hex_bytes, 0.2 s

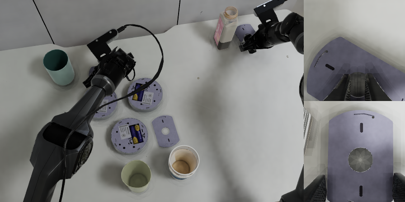R 315 904 589, -20 89 40, 90 0 44, 61. L -145 926 490, -30 89 34, 79 3 61, 13. Camera 941, 0 92 39, 100 0 0

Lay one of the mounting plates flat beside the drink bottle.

79F7FF87780380080A8008377FC79E800800800D51
